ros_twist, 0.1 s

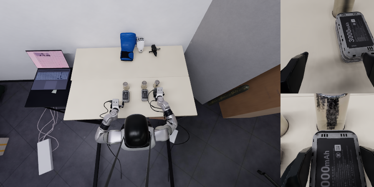R 377 -197 44, 81 -2 -58, -3 -100 0, 63. L 286 160 76, 81 -11 -58, -14 -99 0, 73. Camera 0 -15 1006, 35 -2 -94, -6 -100 0

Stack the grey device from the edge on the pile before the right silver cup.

right_twist: {linear: {x: -0.007, y: 0.007, z: -0.012}, angular: {x: 0.02, y: -0.02, z: 0.01}}
right_gripper: {position: 0.052}
left_twist: {linear: {x: 0.000, y: 0.000, z: 0.000}, angular: {x: 0.00, y: 0.00, z: 0.00}}
left_gripper: {position: 0.073}
